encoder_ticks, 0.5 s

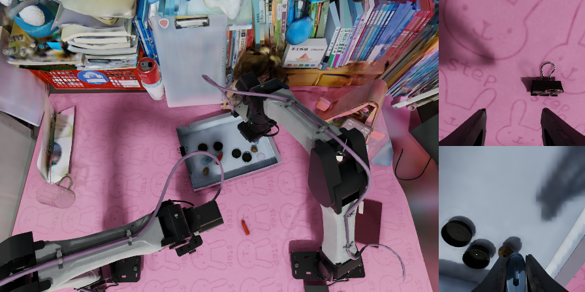R joints 26 127 102 -65 0 -10, 383 -125 59, 0 1 -100, 58 -81 -1, 15. L joints -69 88 53 -55 0 -5, 89 83 66, 0 1 -100, -89 -45 0, 42. Camera 48 -6 822, 37 -1 -93, -2 -100 0
2340,3489,3208,1306,2044,1934,15,1269,3049,2646,1423,2048,1990,42

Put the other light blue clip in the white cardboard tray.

2334,3528,3189,1363,2048,1920,0,1202,3054,2632,1444,2048,1981,41
